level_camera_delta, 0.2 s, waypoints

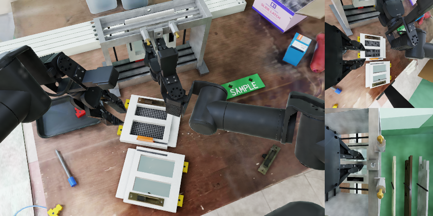R -32 614 564, -31 1 95, 95 0 31, 16. L -122 670 310, 49 87 -8, -17 0 -99, 32. Camera 783, 0 89 45, 100 0 0

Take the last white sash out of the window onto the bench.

R501495501501500500484 L500500500500500500501
